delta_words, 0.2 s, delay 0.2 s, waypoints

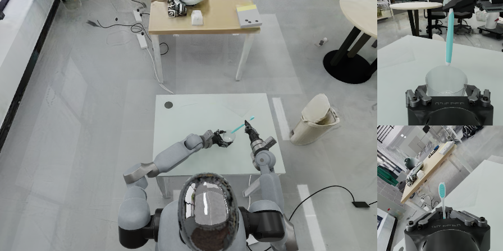R 345 1129 665, -12 33 94, 74 66 -14, 6. L 265 1264 630, 78 49 39, 45 0 -90, 78. Camera 1322, 1 87 49, 100 -1 0

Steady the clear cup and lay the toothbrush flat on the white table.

R left 2 tipaway 0 close 6 L down 1 near 1 tipaway 0 close 11
